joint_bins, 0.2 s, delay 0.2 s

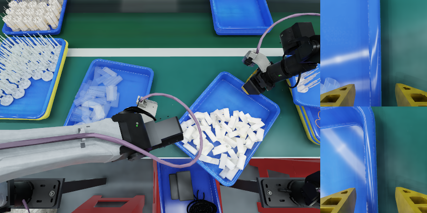R joints 4 107 65 -39 -23 -41, 349 -313 35, 11 40 -91, 73 -65 -20, 42. L joints -71 116 78 -51 -26 -56, 188 71 38, 42 12 -90, -21 -95 -23, 42. Camera 57 1 565, 36 0 -93, 0 -100 0

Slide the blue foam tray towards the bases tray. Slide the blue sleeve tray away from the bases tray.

128 128 127 129 128 128 114 128 128 128 127 128 128 114
